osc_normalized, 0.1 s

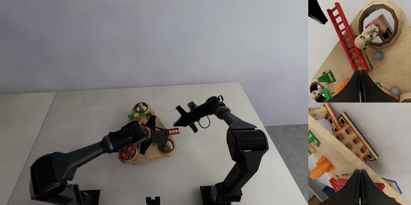R 334 -148 144, 5 70 -71, -54 -58 -61, 0. L 234 -24 221, 37 -27 -89, -83 34 -45, 0. Camera -96 -35 887, 62 0 -79, -3 -100 -3

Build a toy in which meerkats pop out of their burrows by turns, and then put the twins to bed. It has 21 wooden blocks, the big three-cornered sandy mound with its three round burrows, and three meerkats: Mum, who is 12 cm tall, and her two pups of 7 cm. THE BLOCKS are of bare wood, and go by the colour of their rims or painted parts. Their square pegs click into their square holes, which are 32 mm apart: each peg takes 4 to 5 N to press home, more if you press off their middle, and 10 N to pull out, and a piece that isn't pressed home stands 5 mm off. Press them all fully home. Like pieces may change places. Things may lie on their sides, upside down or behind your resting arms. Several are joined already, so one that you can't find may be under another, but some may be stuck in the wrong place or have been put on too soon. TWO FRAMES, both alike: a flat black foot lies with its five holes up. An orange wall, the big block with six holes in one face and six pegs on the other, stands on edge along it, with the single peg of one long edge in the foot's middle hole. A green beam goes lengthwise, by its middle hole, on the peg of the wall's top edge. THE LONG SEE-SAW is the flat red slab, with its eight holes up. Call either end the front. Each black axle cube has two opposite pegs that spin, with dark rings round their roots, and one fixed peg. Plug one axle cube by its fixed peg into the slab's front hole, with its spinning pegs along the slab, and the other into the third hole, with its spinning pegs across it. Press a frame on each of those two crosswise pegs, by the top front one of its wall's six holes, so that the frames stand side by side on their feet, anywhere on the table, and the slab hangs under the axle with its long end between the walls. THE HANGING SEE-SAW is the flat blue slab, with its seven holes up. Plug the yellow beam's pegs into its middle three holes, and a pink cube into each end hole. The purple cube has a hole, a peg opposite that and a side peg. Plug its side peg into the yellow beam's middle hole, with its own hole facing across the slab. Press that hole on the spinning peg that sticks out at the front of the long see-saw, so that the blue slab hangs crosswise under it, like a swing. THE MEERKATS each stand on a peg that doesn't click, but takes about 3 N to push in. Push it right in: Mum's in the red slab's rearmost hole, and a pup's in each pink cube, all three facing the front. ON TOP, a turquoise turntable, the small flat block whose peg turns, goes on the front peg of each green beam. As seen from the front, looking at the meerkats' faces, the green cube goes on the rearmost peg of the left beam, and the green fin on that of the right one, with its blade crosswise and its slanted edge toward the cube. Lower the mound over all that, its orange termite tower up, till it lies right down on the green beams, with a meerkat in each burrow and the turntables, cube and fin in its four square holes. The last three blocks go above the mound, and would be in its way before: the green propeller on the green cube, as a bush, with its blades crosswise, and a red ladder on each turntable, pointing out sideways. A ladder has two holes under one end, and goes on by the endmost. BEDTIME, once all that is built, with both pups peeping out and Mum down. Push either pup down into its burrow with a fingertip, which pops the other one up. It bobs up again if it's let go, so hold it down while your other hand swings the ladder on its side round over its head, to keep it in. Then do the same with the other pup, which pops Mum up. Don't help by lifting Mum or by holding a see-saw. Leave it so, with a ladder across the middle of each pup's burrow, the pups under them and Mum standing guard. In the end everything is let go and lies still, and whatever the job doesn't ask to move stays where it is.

[0.000, 0.000, 0.000, 0.000, 0.000, 0.000, 1.00, -0.006, -0.046, 0.001, 0.015, -0.034, -0.040, 1.00]
